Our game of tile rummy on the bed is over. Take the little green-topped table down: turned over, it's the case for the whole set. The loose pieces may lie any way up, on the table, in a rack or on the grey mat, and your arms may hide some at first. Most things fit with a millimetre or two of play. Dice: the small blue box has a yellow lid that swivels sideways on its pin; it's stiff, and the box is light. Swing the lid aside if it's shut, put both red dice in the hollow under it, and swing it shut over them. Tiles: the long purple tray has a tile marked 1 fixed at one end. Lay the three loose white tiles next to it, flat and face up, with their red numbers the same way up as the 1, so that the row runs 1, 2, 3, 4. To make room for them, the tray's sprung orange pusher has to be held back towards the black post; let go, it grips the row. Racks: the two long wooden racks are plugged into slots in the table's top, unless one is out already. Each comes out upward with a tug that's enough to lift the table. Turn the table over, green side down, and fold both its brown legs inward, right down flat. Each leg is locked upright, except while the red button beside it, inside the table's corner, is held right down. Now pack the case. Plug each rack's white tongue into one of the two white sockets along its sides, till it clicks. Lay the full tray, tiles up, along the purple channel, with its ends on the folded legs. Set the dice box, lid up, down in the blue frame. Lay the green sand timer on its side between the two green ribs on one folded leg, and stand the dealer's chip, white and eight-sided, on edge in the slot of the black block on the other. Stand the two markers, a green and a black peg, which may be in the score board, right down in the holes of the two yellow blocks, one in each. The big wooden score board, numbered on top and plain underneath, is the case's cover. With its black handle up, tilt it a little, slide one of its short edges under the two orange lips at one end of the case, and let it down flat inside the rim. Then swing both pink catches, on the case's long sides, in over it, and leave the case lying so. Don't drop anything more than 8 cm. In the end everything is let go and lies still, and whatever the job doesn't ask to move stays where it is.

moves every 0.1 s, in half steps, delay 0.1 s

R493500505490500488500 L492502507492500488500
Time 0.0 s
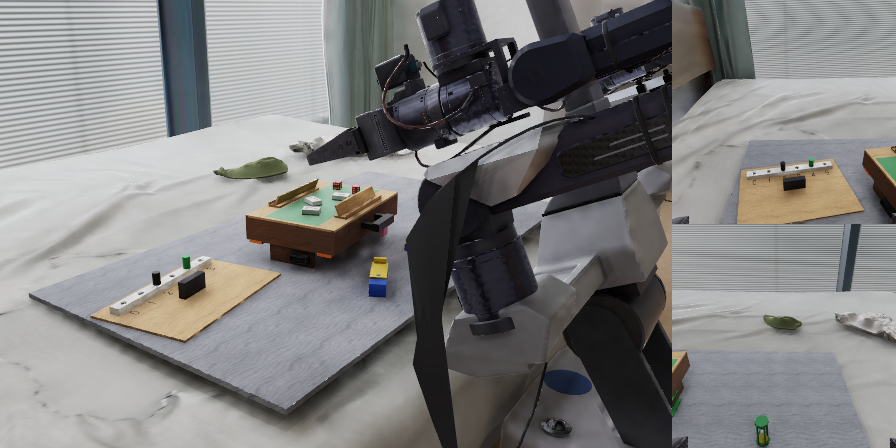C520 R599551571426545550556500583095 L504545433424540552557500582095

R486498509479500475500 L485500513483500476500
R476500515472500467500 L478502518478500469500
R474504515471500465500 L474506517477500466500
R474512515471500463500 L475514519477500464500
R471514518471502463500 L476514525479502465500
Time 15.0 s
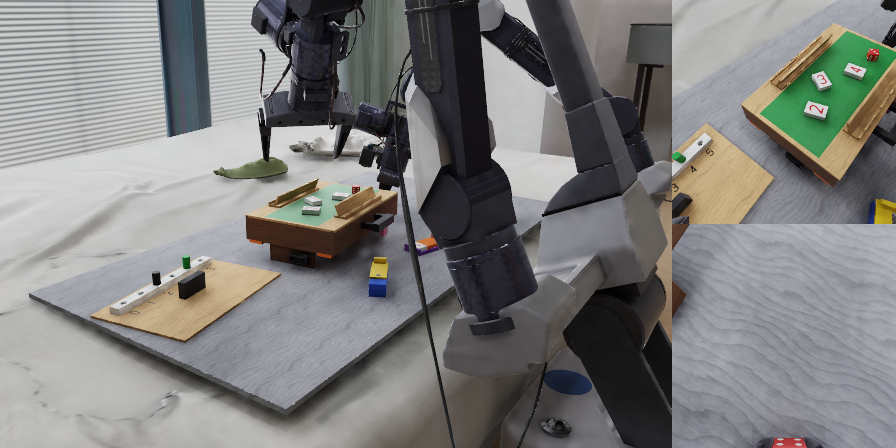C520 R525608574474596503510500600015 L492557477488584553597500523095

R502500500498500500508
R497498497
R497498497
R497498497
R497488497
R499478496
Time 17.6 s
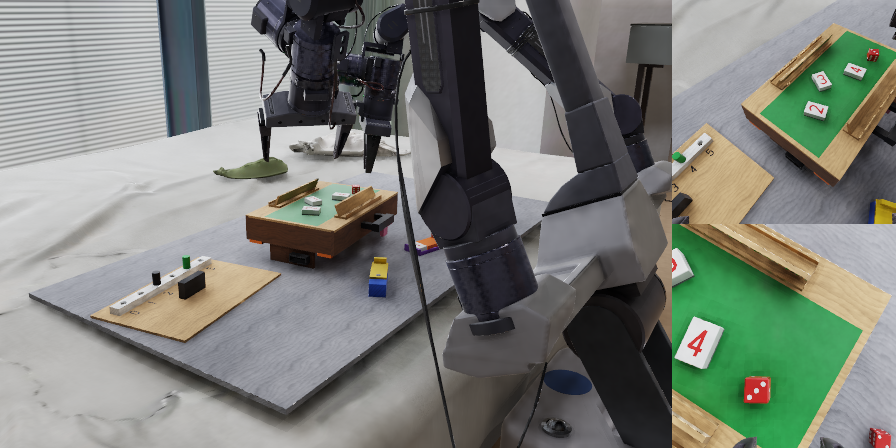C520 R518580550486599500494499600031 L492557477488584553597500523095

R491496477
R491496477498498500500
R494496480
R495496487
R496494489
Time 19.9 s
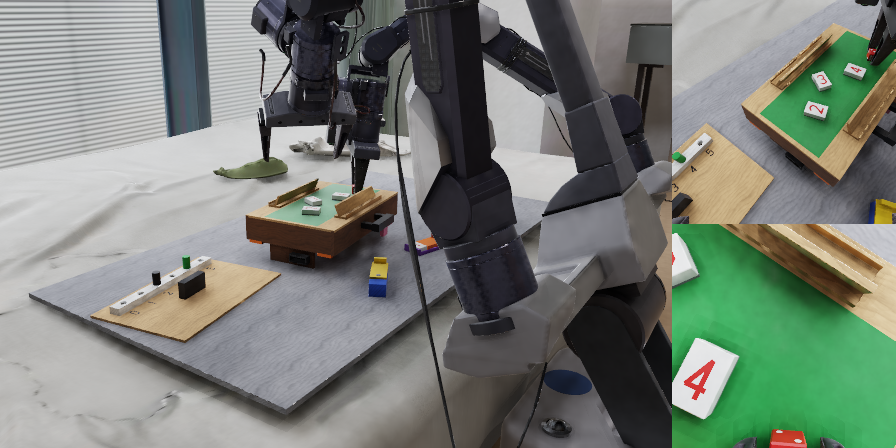C520 R512589545488599500488499599031 L492557477488584553597500523095

R497496495498500502470
R497498497500500502484
R497498497500500502487
R497496497500500502487
R497496497500500502487
R497476497
R497456495
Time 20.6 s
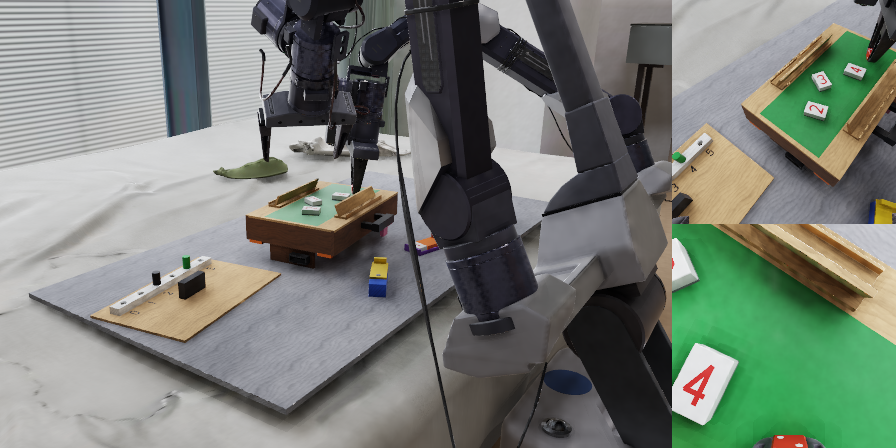C520 R512589545488599499488499599014 L492557477488584553597500523095

R520462512500506502490
R539474529499516506490
R559482541499520504490
R536482532500514502490
R534482532499514504490
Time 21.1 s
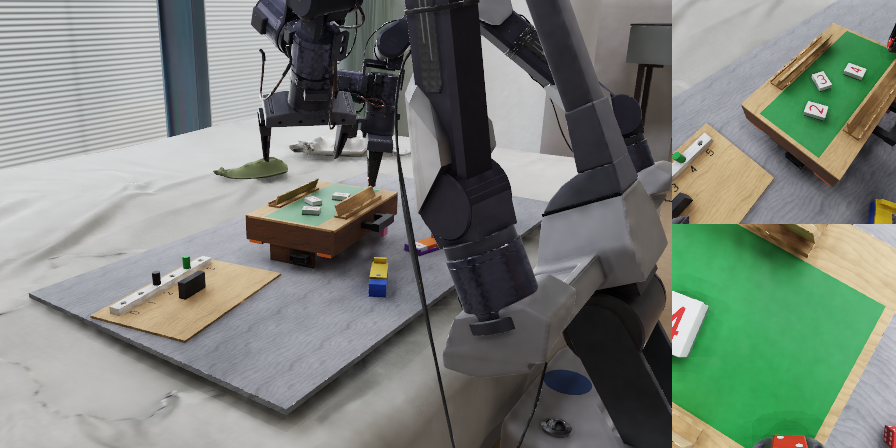C520 R521587551489599501497499600014 L492557477488584553597500523095

R544486534499518504490
R562488544500520502490
R532484530499514504490
R532484530499514504490
R544490534499518504490
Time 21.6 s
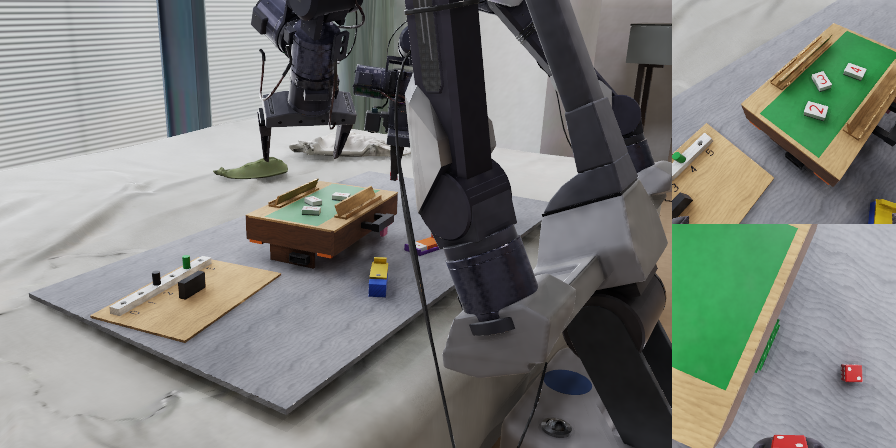C520 R531586559488599502510499600014 L492557477488584553597500523095

R562492546500522502490
R534488530499514504490
R522510523501514504490
R524536522501516504490
R536548522500518500490
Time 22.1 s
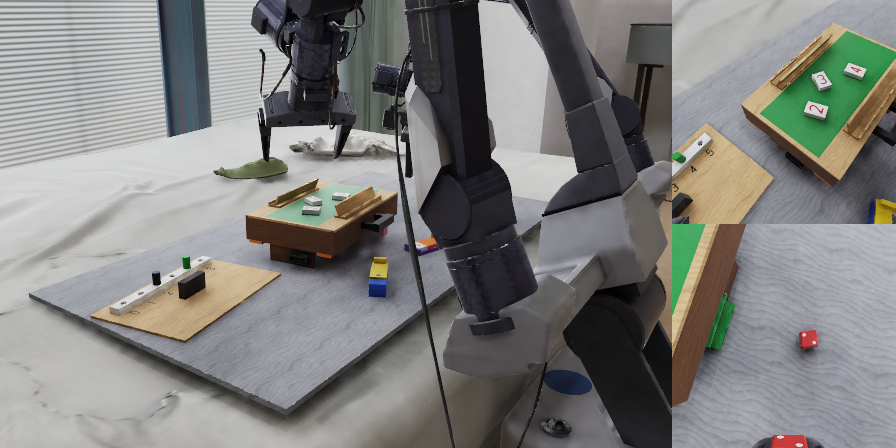C520 R540588567487599504523499597014 L492557477488584553597500523095

R522554511498514500490
R504554501498510500490
R501552496498506498490
R501544496498504498490
R501534496500504500490
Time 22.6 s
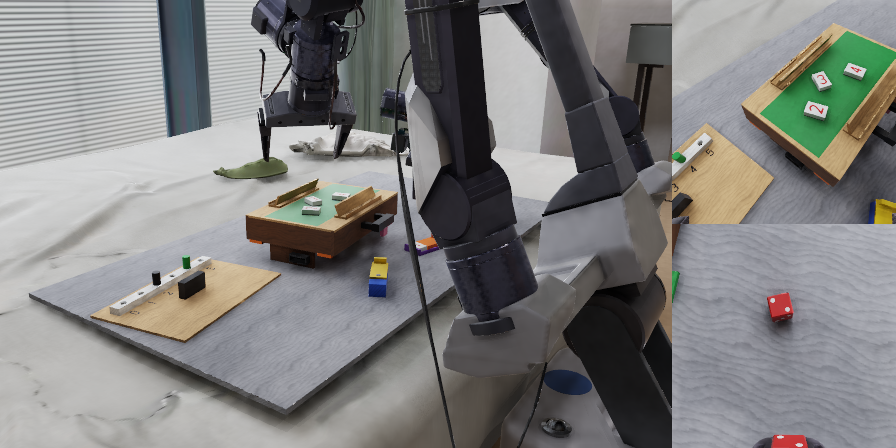C520 R544600569488599505533499595014 L492557477488584553597500523095

R499524496
R499518496
R497516497
R498516498
R499516496
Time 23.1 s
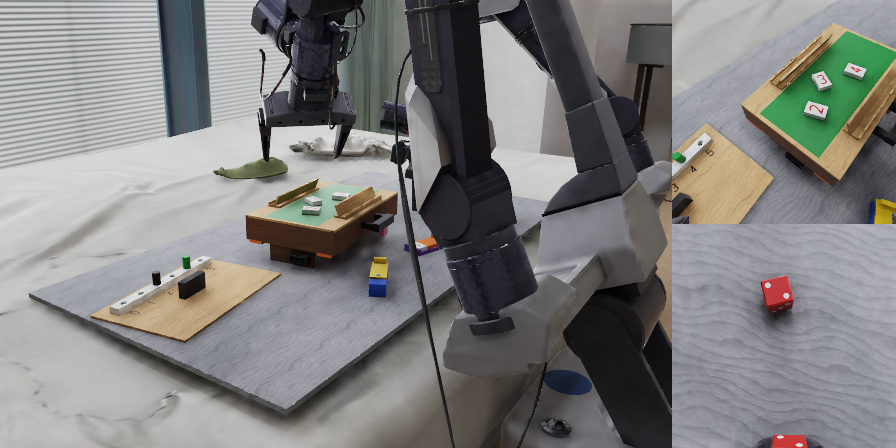C520 R544605569488599506534499594014 L492557477488584553597500523095

R498510498
R498510498
R497510497
R497508495
R499502496
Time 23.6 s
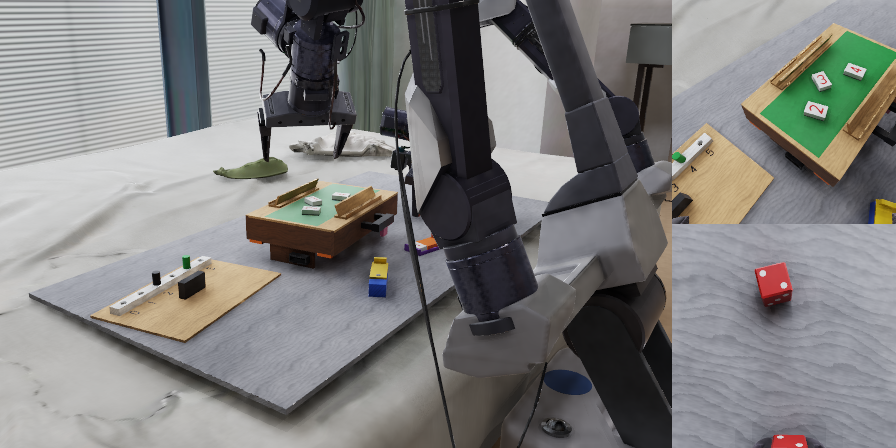C520 R544608569488599506535499594014 L492557477488584553597500523095

R497500497
R497498497
R495498497
R495498497
R495498497
R495498497
R495498497
R497498497
hold
R498498500500502502514 L506512528498508500460
R496498499500502502511 L511524554494516501460
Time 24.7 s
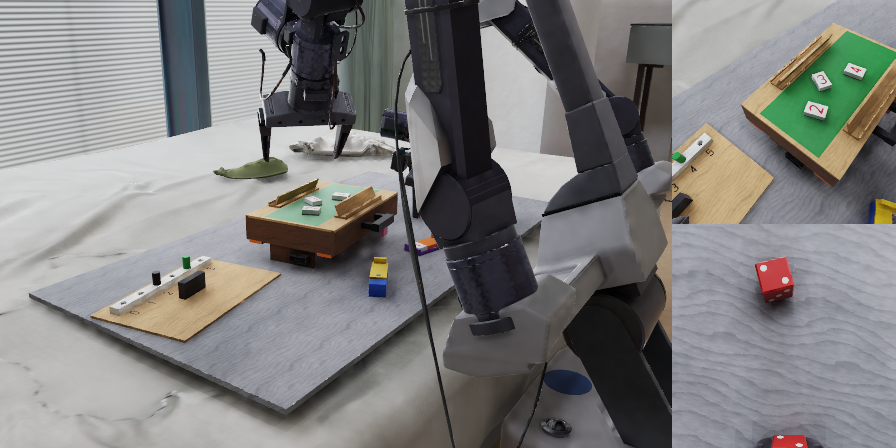C520 R544609569488599505535499594015 L492557477488584553598500522088

R498498500500500500508 L514530560494518499465
L515534561492518498484
L517536565492518500494
L515532561492518498500
R500492498 L518534559492518498500
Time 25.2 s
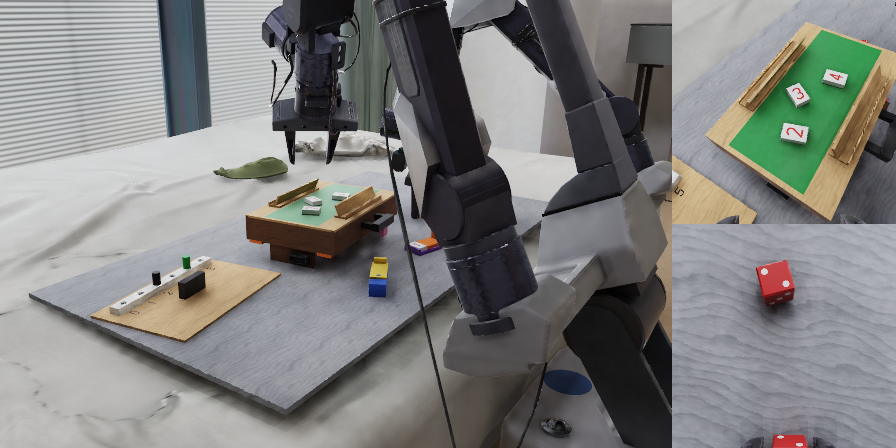C520 R544609569488599505535499594024 L495562492495586550600502508047

R500484498 L515536563492518498500
R500482500 L516534557492518498500
R496466499 L516536557490518498500
R497452497 L517536563490518500500
R494450499 L516534559492516500500
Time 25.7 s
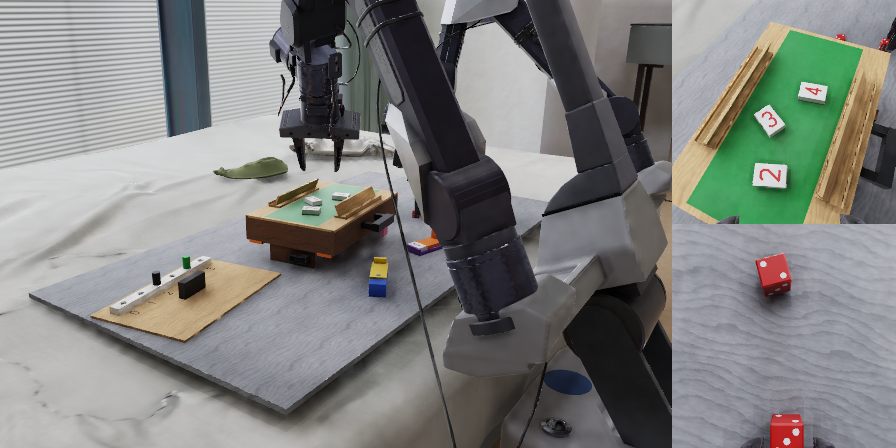C520 R546605569490599505535499594024 L498568506502589546600502493047

R492468500 L518538557492516498500
R494484501 L516536557492516498500
R496494499 L514534556492516500500
R496496499 L511526533494510499500
R496496499 L511522527496508499500
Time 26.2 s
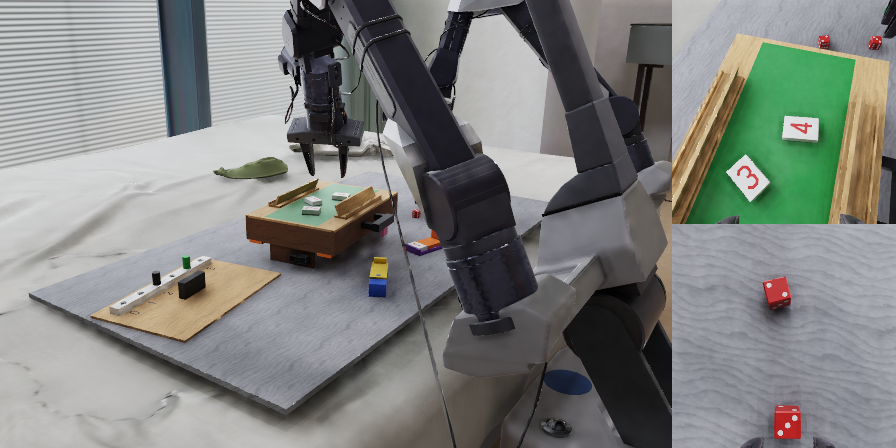C520 R546601569489599505535499594024 L501575520507591541598501480047

R496496499 L509518524496508499500
R496496499 L508514530498508500500
R496496499 L508516520496508499500
R496496499 L507516516496506501500
R496496501 L505512515496504501500
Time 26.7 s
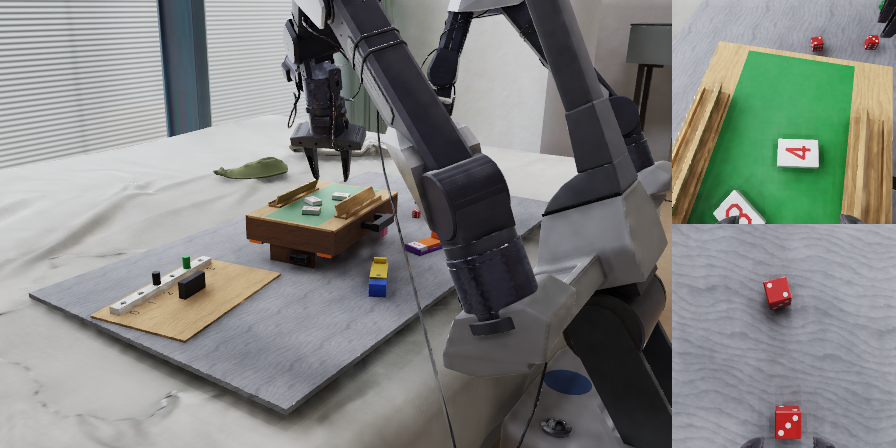C520 R546601569489599505535499594024 L502578525510592539597500475047

R498498502 L507510514496506499500
L505510513
L505512513498504500500
L506510510
L505506505
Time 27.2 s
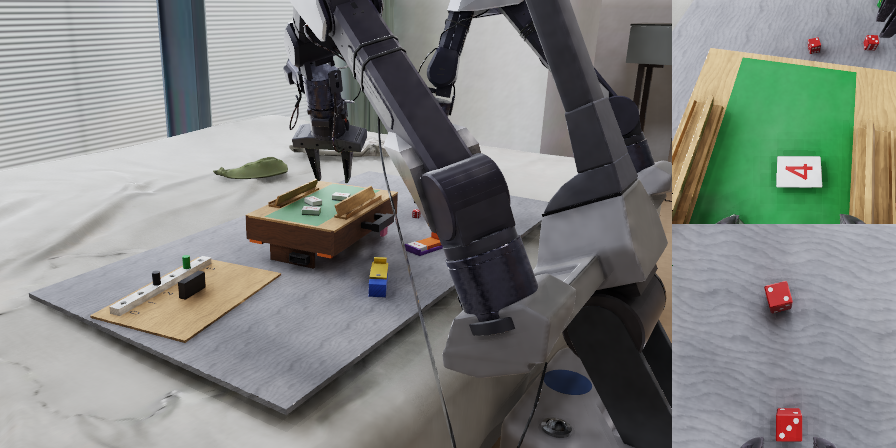C520 R545600569488599505535499594024 L503579529511592537596500472047

L502504500
hold
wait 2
L507524516
L513548534498502500500
L516554530
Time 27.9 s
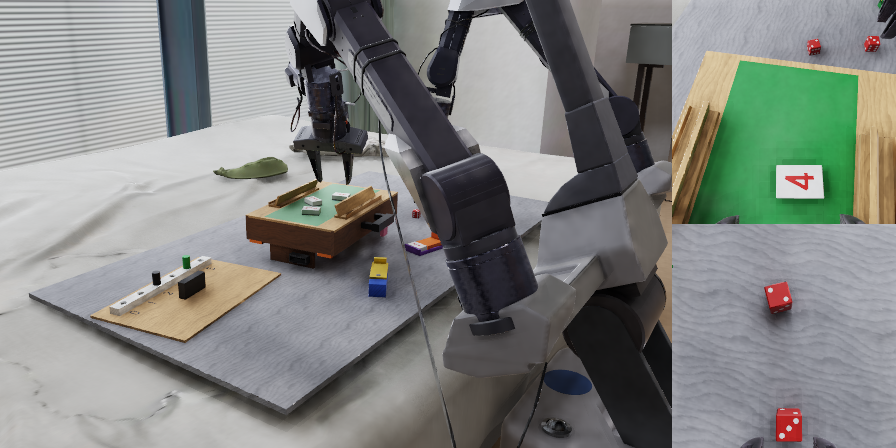C520 R545600569488599505535499594024 L504581531511592537596500471047

L513548517
L505530507
L499516506
L497506503502500502460
L498502502500500502460
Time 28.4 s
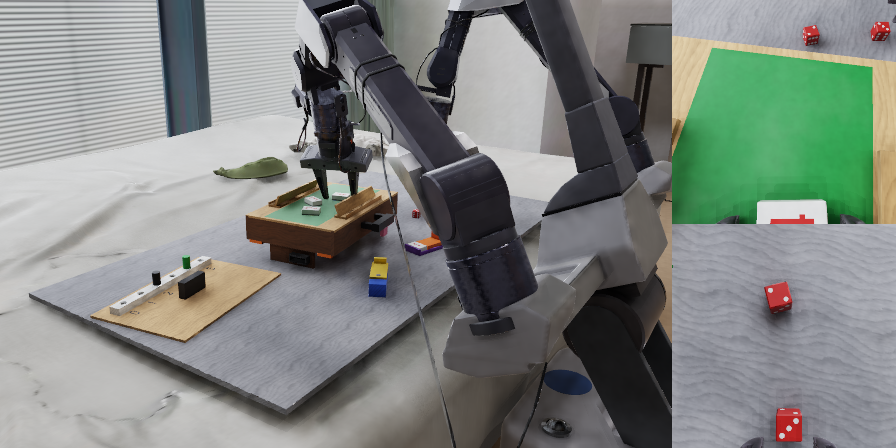C520 R545600569488599505535499594024 L506589534512593535595499470040

L498500500500500500467
L500500500500500500472
L498500500500500500472
L498500500500500500472
L498480500
L498460500
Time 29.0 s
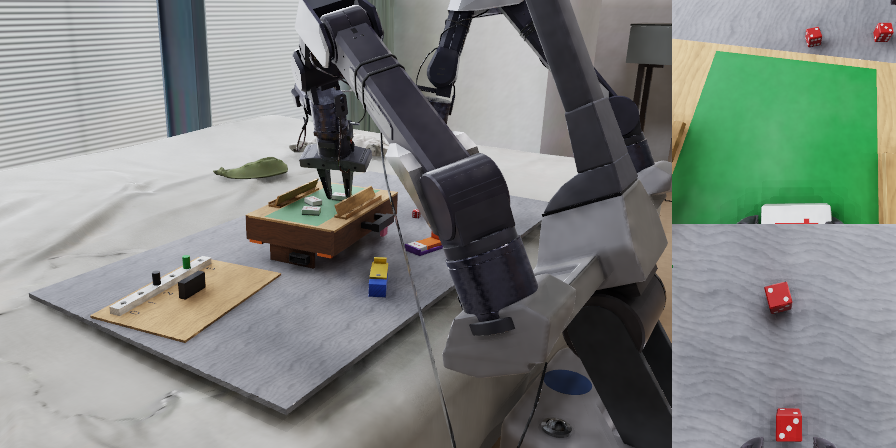C520 R545600569488599505535499594024 L506589534512593535595500469029

L496430489502496500490
L493404478504494501490
L485426454504494501490
L481462437502494500490
L478488422500492500490
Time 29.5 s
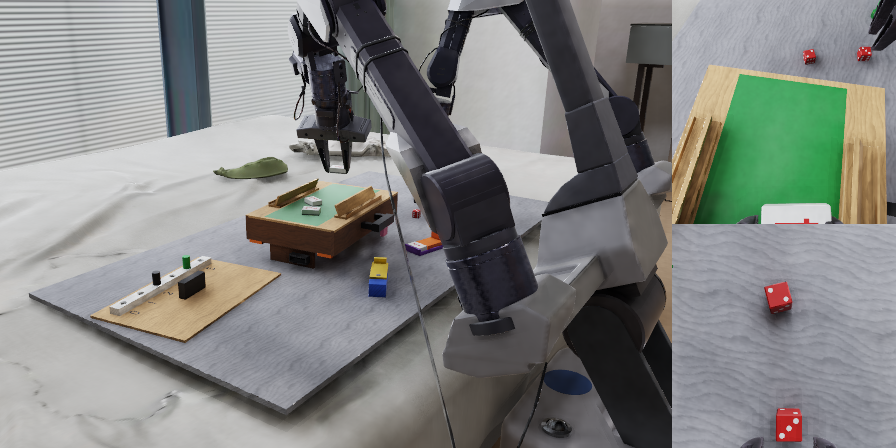C520 R545600569488599505535499594024 L505575528511592536596500472029

L474494421500492502490
L474492423500492502490
L475488427502492500490
L475492425502492500490
L476492423502492500490
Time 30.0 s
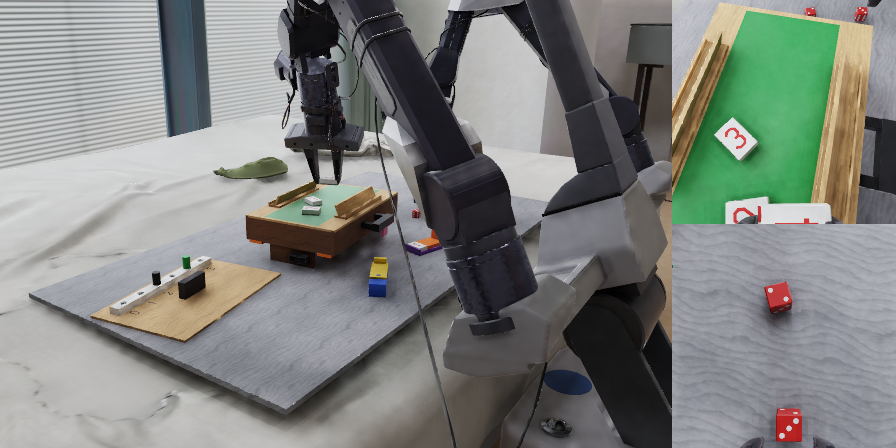C520 R545600569488599505535499594024 L500575510509593535597499477029

L475492425502492502490
L473492425502492502490
L475494425502494500490
L476494423500492502490
L476496423500490502490
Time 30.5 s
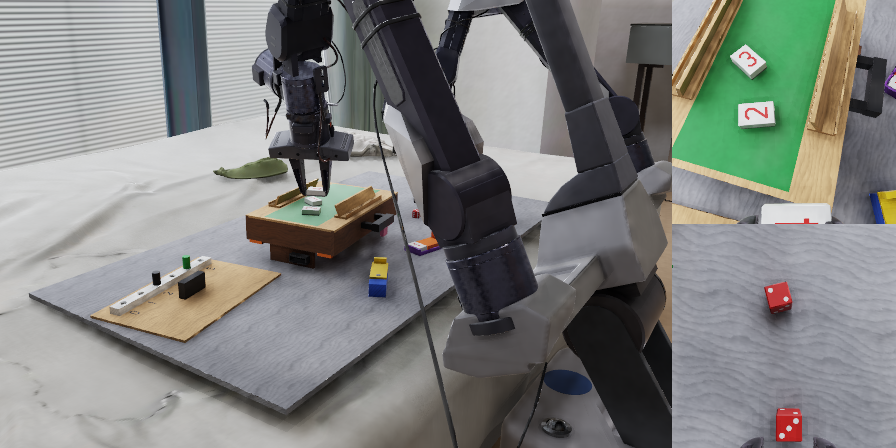C520 R545600569488599505535499594024 L496575492508593536598499481029

L477496425502492500490
L476496423502492502490
L478516432500490502490
L480538440500490502490
L485546448500492500490
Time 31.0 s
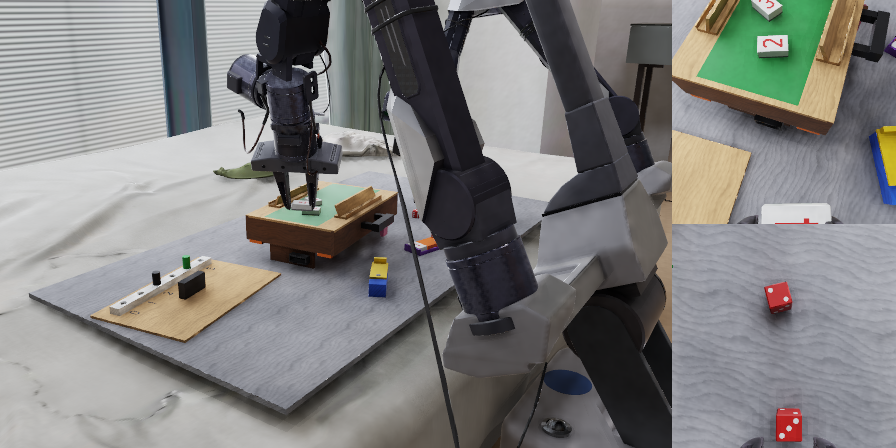C520 R545600569488599505535499594024 L491576475505592538599500486029

L493560466498494500490
L495572485
L502582492497496497490
L504580491497496495490
L506568493
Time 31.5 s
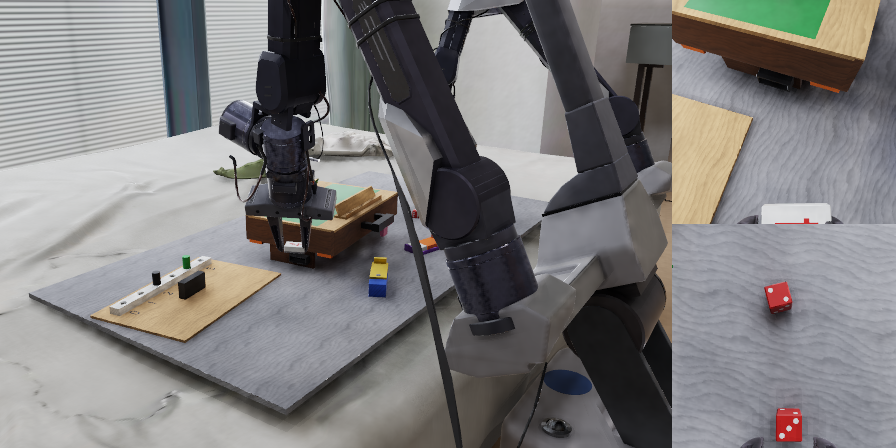C520 R545600569488599505535499594024 L489591470503592539599502489029

L504556493
L503546495497496497490
L501538494
L503526497
L501522496
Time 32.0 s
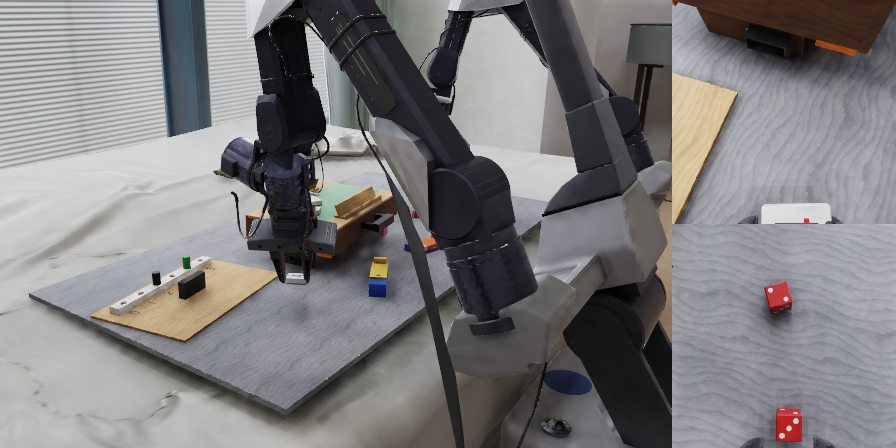C520 R545600569488599505535499594024 L490602470504592538600500490029

L501518496
L501520496
L501518496
L501512496
L499512496
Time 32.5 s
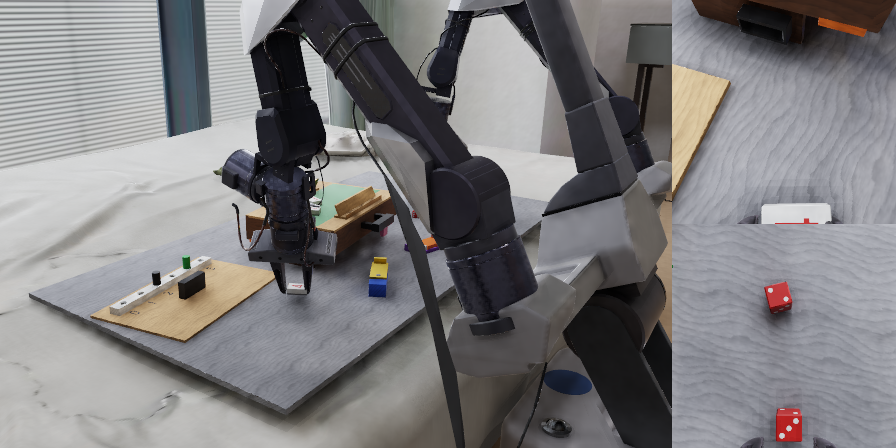C520 R545600569488599505535499594024 L490606470504592538600500490029

L499514496
L499510496
L501506496
hold
hold
